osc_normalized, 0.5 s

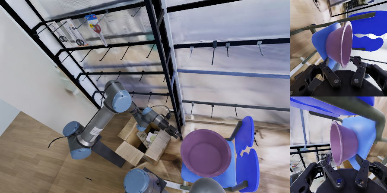R 221 -568 552, 75 54 -38, -29 -25 -92, 87. L 382 -279 542, -9 -91 -41, -3 -41 91, 87. Camera 46 -583 1619, 38 53 -76, 56 -78 -28

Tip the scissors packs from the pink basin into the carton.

[-0.211, -0.154, 0.403, -0.188, 0.280, -0.012, -0.99, -0.169, 0.496, 0.546, 0.592, -0.053, 0.008, -1.00]
